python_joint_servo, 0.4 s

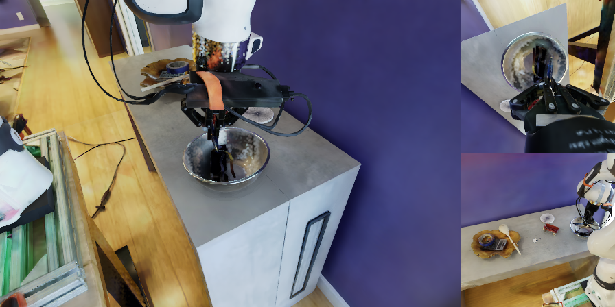R joints -36 7 14 -147 16 146 -103, 388 -128 127, -6 22 -97, -92 36 14, 11. Camera 199 -530 439, 38 67 -64, 84 -53 -6
arm.servo_j([-0.623, 0.117, 0.241, -2.570, 0.274, 2.543, -1.795])
arm.gripper.move(0.011)

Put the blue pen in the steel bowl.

arm.servo_j([-0.654, 0.285, 0.229, -2.522, 0.306, 2.642, -1.887])
arm.gripper.move(0.000)
